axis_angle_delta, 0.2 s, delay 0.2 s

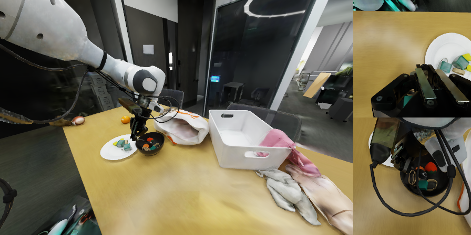R 413 29 148, -40 28 -87, 42 90 10, 14. Camera 108 -329 471, 82 33 -46, 36 -93 -2

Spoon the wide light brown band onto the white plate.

position: 4.7 0.2 1.1; rotation: 0.26 0.46 -0.85 21.9; gripper: 0.0
